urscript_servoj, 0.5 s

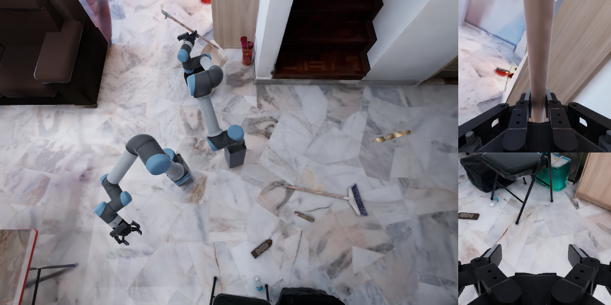R joints -253 -84 122 -124 -40 -95, 440 -579 625, 72 27 -64, 35 -94 0, 85. L joints 2 -47 79 -198 -124 -23, -844 227 757, -82 54 -20, 38 78 50, 16. Camera 603 -21 2149, -30 11 -95, 34 94 0
servoj([-4.4071, -1.4711, 2.1252, -2.1659, -0.6989, -1.6523]) # right
rq_move(1) # right
servoj([0.0388, -0.8204, 1.3773, -3.4561, -2.1700, -0.4008]) # left
rq_move(206) # left

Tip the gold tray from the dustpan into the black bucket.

servoj([-0.2568, -1.2170, 1.8661, -3.4127, -1.7276, -0.2851]) # left
rq_move(255) # left
